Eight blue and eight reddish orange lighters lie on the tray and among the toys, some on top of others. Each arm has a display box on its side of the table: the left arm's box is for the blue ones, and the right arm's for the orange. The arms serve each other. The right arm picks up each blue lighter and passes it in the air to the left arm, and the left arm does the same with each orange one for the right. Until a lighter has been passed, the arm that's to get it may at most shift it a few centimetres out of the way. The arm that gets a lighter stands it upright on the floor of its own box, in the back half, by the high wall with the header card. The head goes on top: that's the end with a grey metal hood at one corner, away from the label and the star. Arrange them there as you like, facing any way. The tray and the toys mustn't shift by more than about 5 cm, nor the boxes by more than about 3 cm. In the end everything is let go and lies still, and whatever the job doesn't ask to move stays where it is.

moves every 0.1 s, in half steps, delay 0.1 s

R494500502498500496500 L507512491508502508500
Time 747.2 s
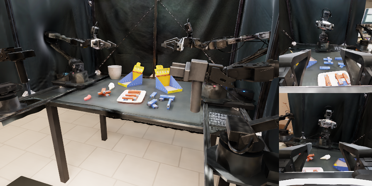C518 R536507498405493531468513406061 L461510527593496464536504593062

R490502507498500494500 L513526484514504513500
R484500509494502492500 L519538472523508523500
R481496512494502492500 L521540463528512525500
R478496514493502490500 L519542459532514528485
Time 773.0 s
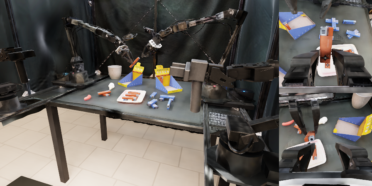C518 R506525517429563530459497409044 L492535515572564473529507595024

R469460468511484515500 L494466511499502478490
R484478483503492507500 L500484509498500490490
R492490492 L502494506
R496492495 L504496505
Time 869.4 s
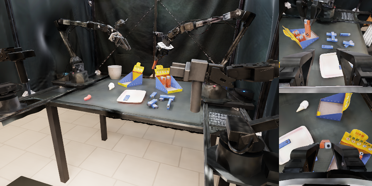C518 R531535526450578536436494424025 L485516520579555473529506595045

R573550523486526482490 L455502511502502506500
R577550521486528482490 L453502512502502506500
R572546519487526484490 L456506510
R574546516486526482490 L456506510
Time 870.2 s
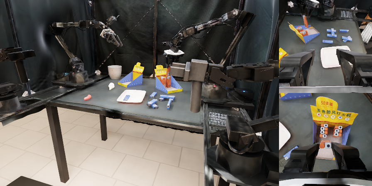C518 R553548532474590534416496446025 L472511525578556473529505595045

R541562524490518487490 L467516505
R532552519492514491490 L475518502502502506500
R521542517495510493490 L478520501502502506500
R513538514496506495490 L482520499502502506500
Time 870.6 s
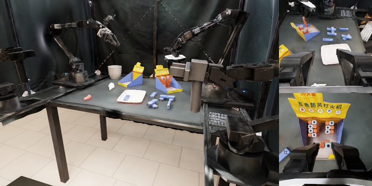C518 R558557536482593532411499454025 L467510526578556473530505595045

R509534511497504497490 L487520499502502506500
R508528509 L489520500
R510526509 L488520498
R508522508 L491522500
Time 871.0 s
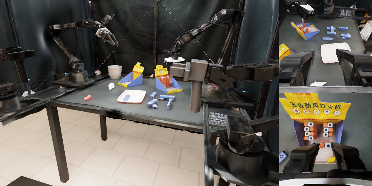C518 R558561538483593531411499455025 L465510527578556473530505595045

R509524507 L491520500
R509522507 L491522500502500506500
R511518506 L493522499502500506500
R510514502 L495522498501500506500
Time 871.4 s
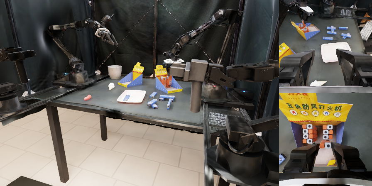C518 R557564540483593531411498455025 L464509527578556473530504595045

R511510500 L497522497501502506500
R511508500 L497522497501502506500
R513508499 L497520497
R513506499 L500522500
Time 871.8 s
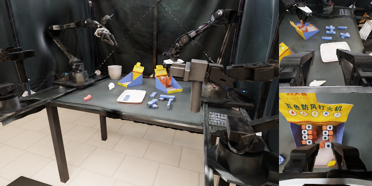C518 R557564540483593531411498455025 L463510527578556472531505595045

R513506499 L500516500
R510506498 L500512500
R506504498 L500506500
L500504500
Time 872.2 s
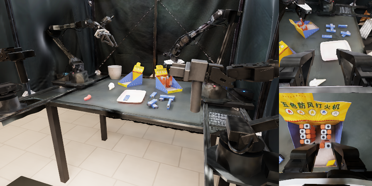C518 R558565540484594531410499456025 L463512527577558472531505595045

hold
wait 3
R499508503
R498516505
R498518505
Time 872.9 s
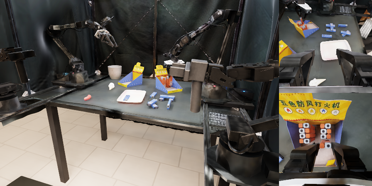C518 R559566540484594530410499456025 L463512527577558472531505595045

R498518505
R497512503
R498514505
R497514508
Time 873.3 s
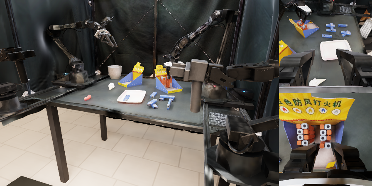C518 R558569540484594530410499456025 L463512527577558472531505595045

R497514508
R498508505
R497502503
hold
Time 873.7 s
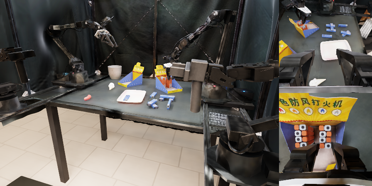C518 R558571541484594530410499456025 L463512527577558472531505595045

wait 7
R498500501500502500514
R501500502500502500511
R500500500500500500509
hold
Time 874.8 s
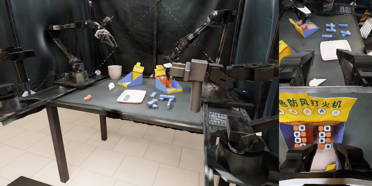C518 R558571541485594530410499457034 L463512527577558472531505595045

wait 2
R501478497
R504460494
R510440483502500499512
R514432472502500499512
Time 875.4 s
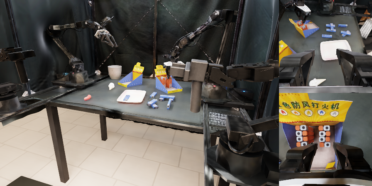C518 R559566541485594530410500457039 L463512527577558472531505595045

R510436452499494498507
R503444436497488497500
R497460442495488498500
R479488442492480497500
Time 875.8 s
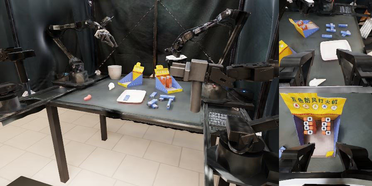C518 R561555532485594529411500454045 L463512527577558472531505595045

R464510437491472493500
R462516442491474493500
R462524438490472491500
R464526433489468490500
